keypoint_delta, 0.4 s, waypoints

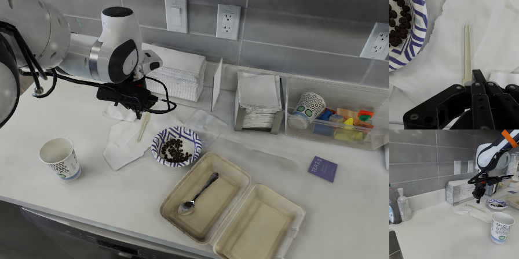R -174 671 639, 0 100 0, -98 0 20, 0. Camera 735, 0 76 65, 100 0 0

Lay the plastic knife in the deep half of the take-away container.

R500503500533501493468501506
